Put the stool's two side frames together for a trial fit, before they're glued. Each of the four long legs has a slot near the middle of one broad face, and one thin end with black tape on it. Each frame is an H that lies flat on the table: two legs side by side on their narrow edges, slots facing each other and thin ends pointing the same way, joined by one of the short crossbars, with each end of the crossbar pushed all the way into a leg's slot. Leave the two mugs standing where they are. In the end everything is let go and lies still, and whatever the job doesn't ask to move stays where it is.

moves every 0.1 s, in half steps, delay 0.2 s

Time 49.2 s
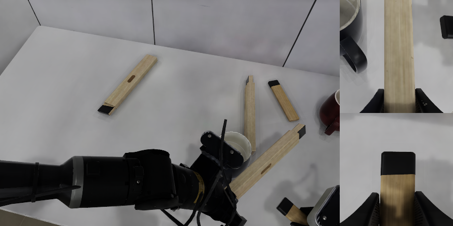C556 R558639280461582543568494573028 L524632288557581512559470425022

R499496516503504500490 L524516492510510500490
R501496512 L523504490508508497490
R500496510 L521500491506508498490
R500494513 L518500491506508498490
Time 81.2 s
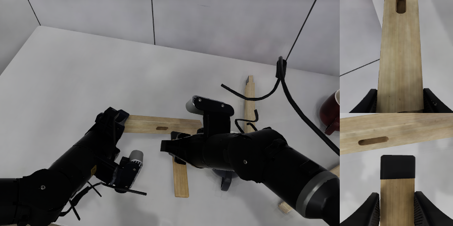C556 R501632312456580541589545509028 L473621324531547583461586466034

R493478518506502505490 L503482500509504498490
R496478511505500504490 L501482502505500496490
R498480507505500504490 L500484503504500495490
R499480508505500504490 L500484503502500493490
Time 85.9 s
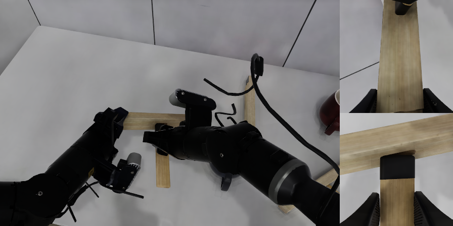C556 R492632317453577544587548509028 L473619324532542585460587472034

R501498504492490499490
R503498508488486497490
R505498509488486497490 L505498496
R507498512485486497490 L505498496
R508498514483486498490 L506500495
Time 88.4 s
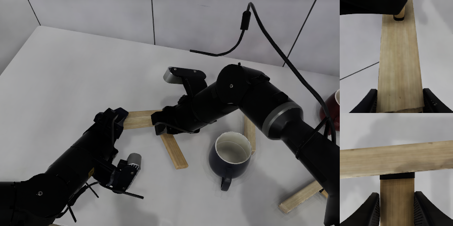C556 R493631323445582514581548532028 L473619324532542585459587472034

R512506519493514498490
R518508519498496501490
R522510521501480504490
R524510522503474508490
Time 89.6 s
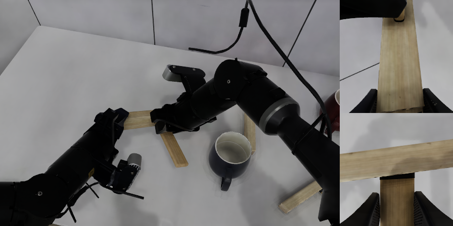C556 R494631324447584513583548530028 L473619324533542584460587472034

R515508506497508500490
R515506506497508500490
R515506506498506501490
R512506506498506501490
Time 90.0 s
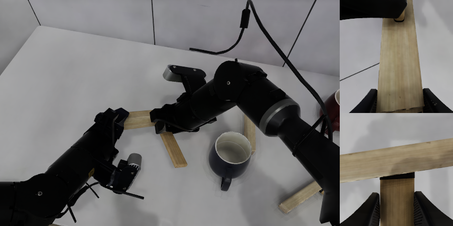C556 R494631324447584513583548528027 L473619324533542584460587472034

R509506505
R509504505
R508504507
R506504505
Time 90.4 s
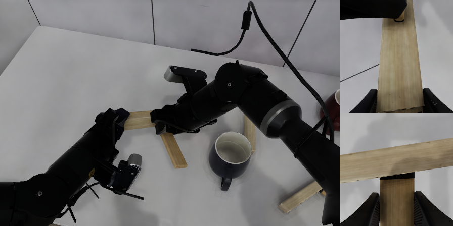C556 R494631323447584514583548527027 L473619323533543584459587472034

R506504505
R506504505
R506504505
R505504504
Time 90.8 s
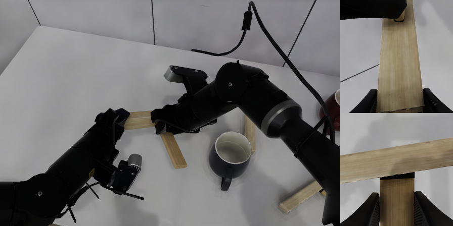C556 R494631323446583514583549527028 L473619323533543584459587472034

R505504504
R505504504
R505502504
R505502504
R504502502 L498500501500498500524
R504502502 L498500501500498500524
R504502502 L498502501500498500520
R492494493 L491510502
R484488489 L490512500499498506500
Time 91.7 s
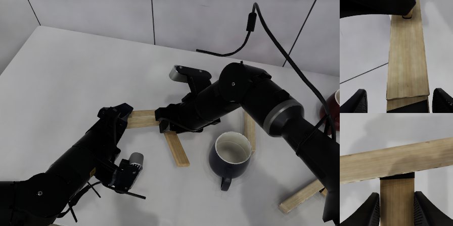C556 R497634326448584515584548523028 L475617323535541584462588473056

R484488489 L491512502498498507500
R487488490 L493512501498498507500
R492488493 L493512501
R495490496 L494510499
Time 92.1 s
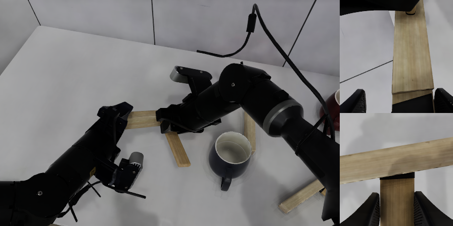C556 R496634325448584514584548524028 L474617323534541585461588473056

R498490497 L492502486
R499492498 L488492474
R499494498 L485482458
L482476448498502497500
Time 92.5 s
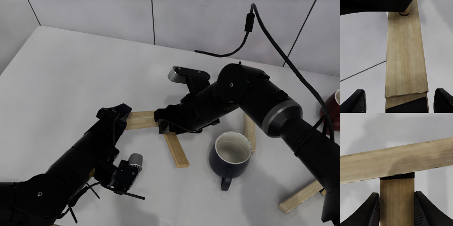C556 R495633324447584514584548525028 L473618323533542584459587472056

L489478450495504496500
L497484457490504497500
L503488465489506499500
L510484467488506497500
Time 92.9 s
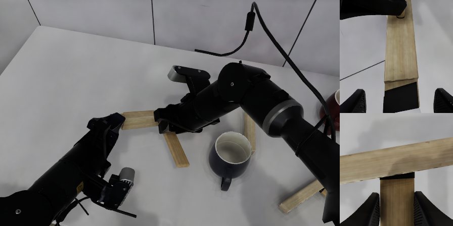C556 R495632324447584514584548525028 L471615315534544583459587471056

L511482469488508494500
L511480469488508494500
R503502498508496494490 L510480470486508495500
R506504498514492489490 L510480470488506497500
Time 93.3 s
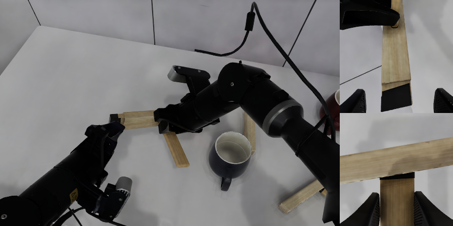C556 R495632324447584514584548525028 L472614310536549579458585467056

R511508494525486483490 L508480471488506497500
R516514495531482478490 L505480471488506497500
R519512495537478476490 L503478478488506497500
R519508495539478475490 L499476483486504498500
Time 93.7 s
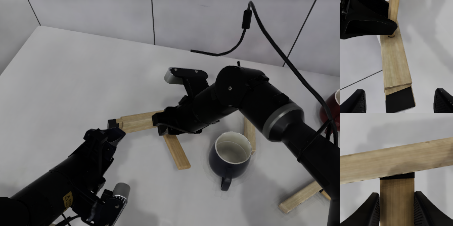C556 R495632323450585517584543533028 L472613306538554575457582462056

R518502494540476477490 L498474494488500497500
R515498491540476477490 L498472504489496499500
R511494484541476478490 L499474516492492499500
R506490478540476479490 L503478523493490501500
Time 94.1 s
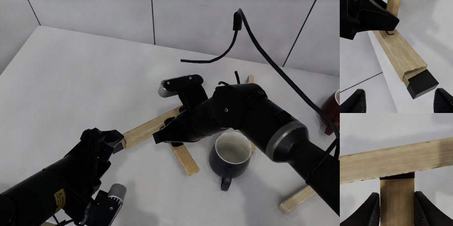C556 R498631320458586529582523553028 L472610303538560570456579457056

R495498458535476483490 L508484527493488501500
R486510440530474487490 L514488527493490501500
R488512456521482491490 L515492519496494501500
R491534462509486495490 L518494514496496498500
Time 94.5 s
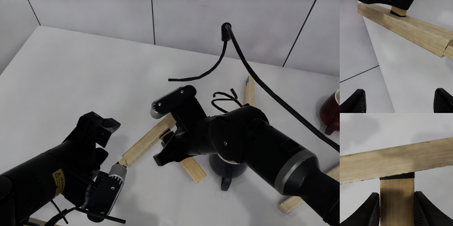C556 R497630314460584538576507565028 L471607307534562571459577451056

R492550463502490496490 L523494513496498498500
R491564459499488496490 L528492514495498496500
R491570459496488495490 L527494509495500496500
R494568469498488494490 L525494506495500496500
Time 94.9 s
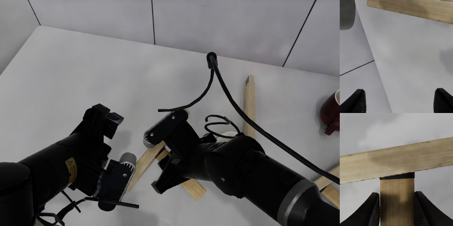C556 R496635306460584538570501572028 L472607310528565571459575448056

R497564480498490497490 L522494503496502495500
R499558483498492497490 L521494504496502495500
R500544490498494497490 L520494502498502494500
R501538494 L518492501499504496500
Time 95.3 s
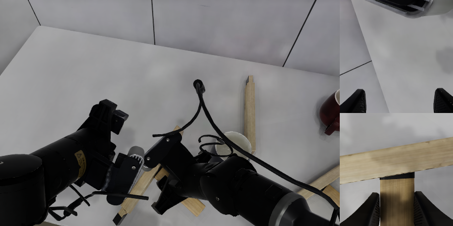C556 R495643300460585533565501576028 L474607311527567569460573445056

R502536499 L516492501501504494500
R502538499 L514492499501504494500
R502538499 L514492499501502494500
R502534499 L513492500
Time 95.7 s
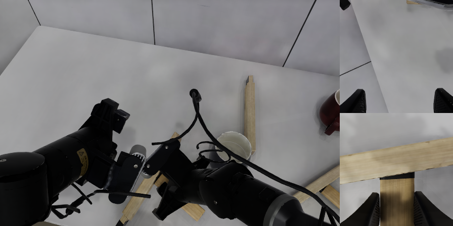C556 R495648299460586531563501577028 L475608311527567569459573445056

R502532499 L511494501
R503530500 L508494501
R503530500 L506496501
R503526500
